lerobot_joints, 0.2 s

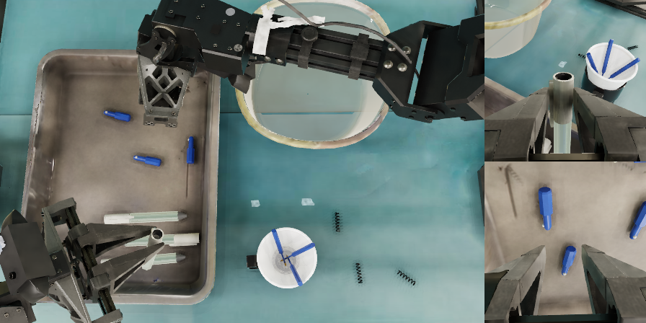R joints -16 50 -44 6 73 163, 144 126 71, -6 21 -98, -100 -1 6, 27. L joints -44 -4 49 90 62 -137, -85 105 182, 41 -85 -34, -88 -47 11, 17. Camera -157 -4 812, 26 0 -97, 1 -100 0
{"right_j1.pos": -16.2, "right_j2.pos": 49.8, "right_j3.pos": -44.1, "right_j4.pos": 6.4, "right_j5.pos": 73.4, "right_j6.pos": 162.6, "right_grip.pos": 41, "left_j1.pos": -44.1, "left_j2.pos": -4.3, "left_j3.pos": 49.1, "left_j4.pos": 89.6, "left_j5.pos": 62.2, "left_j6.pos": -137.3, "left_grip.pos": 25}

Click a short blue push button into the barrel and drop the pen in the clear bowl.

{"right_j1.pos": -16.5, "right_j2.pos": 53.1, "right_j3.pos": -49.6, "right_j4.pos": 4.4, "right_j5.pos": 76.0, "right_j6.pos": 163.6, "right_grip.pos": 42, "left_j1.pos": -44.1, "left_j2.pos": -4.3, "left_j3.pos": 49.1, "left_j4.pos": 89.6, "left_j5.pos": 62.2, "left_j6.pos": -137.3, "left_grip.pos": 0}
